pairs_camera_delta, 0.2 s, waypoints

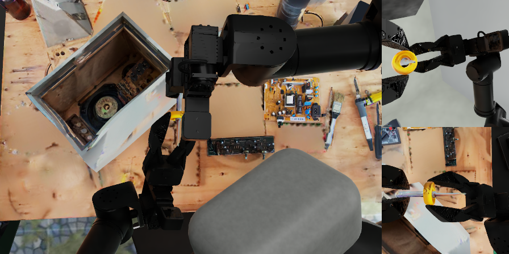R -22 -69 944, -17 18 97, -99 -4 -16, 12. L -25 -20 946, 28 -85 -44, 90 8 42, 43. Camera 1204, 0 -18 -98

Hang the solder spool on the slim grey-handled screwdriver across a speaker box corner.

R: position x=+1 y=+0 z=+0 rotation rx=+0.1 ry=+0.1 rz=+0.1 grip=-12 | L: position x=+0 y=-1 z=+2 rotation rx=-0.5 ry=+0.3 rz=+0.0 grip=+27
